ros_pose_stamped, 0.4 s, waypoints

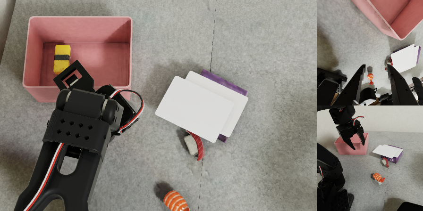R 171 -30 87, 21 -3 -98, 69 -70 17, 30. Camera -24 -98 675, 35 3 -94, 10 -100 0
pose: {position: {x: 0.1707, y: -0.0296, z: 0.0865}, orientation: {x: 0.918, y: 0.382, z: 0.092, w: 0.057}}
gripper: {position: 0.0298}

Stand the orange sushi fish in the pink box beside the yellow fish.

pose: {position: {x: 0.0908, y: -0.1117, z: 0.0504}, orientation: {x: 0.911, y: 0.413, z: 0.003, w: 0.002}}
gripper: {position: 0.0331}
